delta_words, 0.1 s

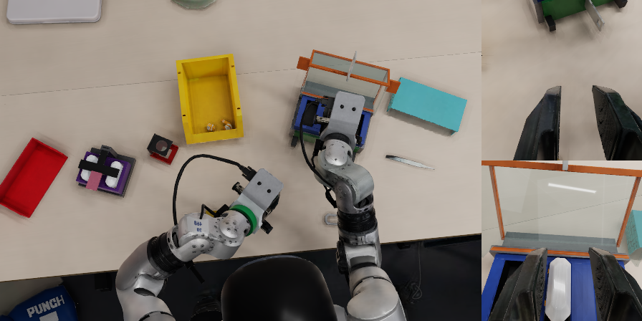R 197 822 335, 24 46 85, 97 -5 -24, 32. L 57 847 172, 49 65 58, 77 -1 -64, 23. Camera 930, 0 96 26, 100 0 0

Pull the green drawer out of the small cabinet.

R right 16 up 14 away 3 tipnear 4 ccw 5 tipright 1 open 1 L right 6 down 6 away 15 tipaway 1 ccw 2 open 1
